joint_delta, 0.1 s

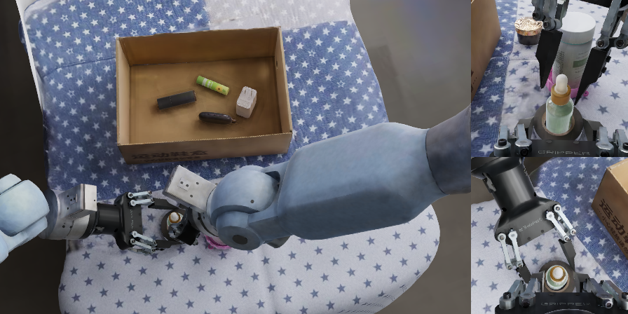R joints 41 71 -101 104 116 -21 23, 441 52 75, 25 34 -91, 82 -58 1, 37. L joints -24 -51 102 -78 -60 -17 36, 441 58 17, -7 -74 -67, -100 9 0, 61. Camera 171 5 1118, 32 -6 -94, -19 -98 0

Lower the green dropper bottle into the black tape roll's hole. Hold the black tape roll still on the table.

R500500500500501500500500 L500500500500500500500488
